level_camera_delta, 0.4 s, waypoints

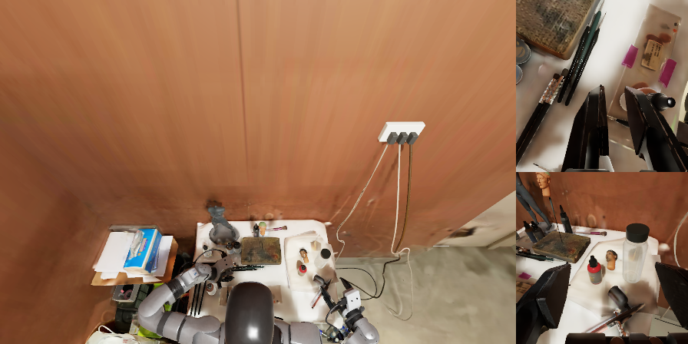R 272 902 223, -36 25 90, 93 6 36, 80. L -113 996 281, 63 76 15, 40 -15 -90, 17. Camera 1087, 0 76 65, 100 0 0

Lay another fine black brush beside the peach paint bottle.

R500500500500500500500 L532560537508539505501
